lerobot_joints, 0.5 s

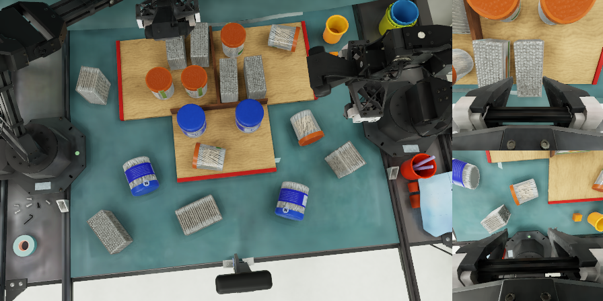R joints -1 -31 32 0 86 0, 6 -258 229, 1 7 -100, 100 -2 0, 66. L joints 40 26 -7 -6 76 131, 275 106 89, -14 0 -99, -1 100 0, 51. Camera -236 12 930, 21 -1 -98, -10 -99 -1
{"right_j1.pos": -1.5, "right_j2.pos": -31.1, "right_j3.pos": 31.5, "right_j4.pos": -0.2, "right_j5.pos": 86.0, "right_j6.pos": -0.2, "right_grip.pos": 99, "left_j1.pos": 40.3, "left_j2.pos": 25.9, "left_j3.pos": -7.1, "left_j4.pos": -6.3, "left_j5.pos": 76.1, "left_j6.pos": 131.4, "left_grip.pos": 77}

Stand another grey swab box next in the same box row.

{"right_j1.pos": -1.5, "right_j2.pos": -31.1, "right_j3.pos": 31.5, "right_j4.pos": -0.2, "right_j5.pos": 86.0, "right_j6.pos": -0.2, "right_grip.pos": 100, "left_j1.pos": 48.6, "left_j2.pos": 9.7, "left_j3.pos": 4.4, "left_j4.pos": -6.4, "left_j5.pos": 85.5, "left_j6.pos": 147.8, "left_grip.pos": 100}
